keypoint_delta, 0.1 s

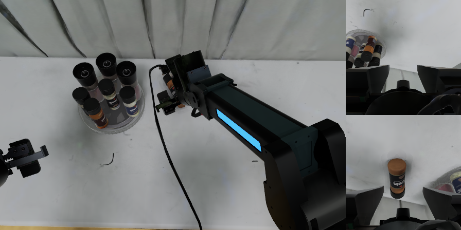R 16 641 372, -23 85 48, -90 0 -44, 67. L -301 472 142, -19 82 53, -94 0 -34, 51. Camera 719, -1 90 44, 100 1 0

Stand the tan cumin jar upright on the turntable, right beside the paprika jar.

R503505506505502499496501497 L500500500496500498504500501
